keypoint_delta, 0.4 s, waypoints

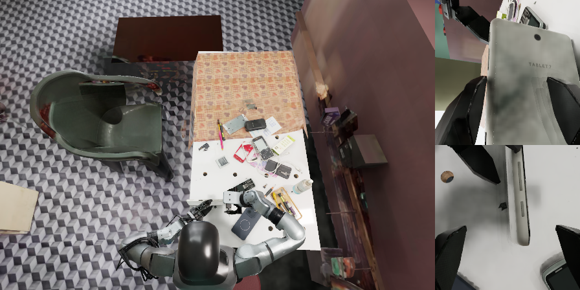R 50 1029 153, -64 77 0, 5 4 100, 76. L -23 1037 144, 77 22 59, -2 94 -33, 53. Camera 1122, 1 92 39, 100 -1 0

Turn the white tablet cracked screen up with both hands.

R492500499499498494498500503 L500501500496503500499512499
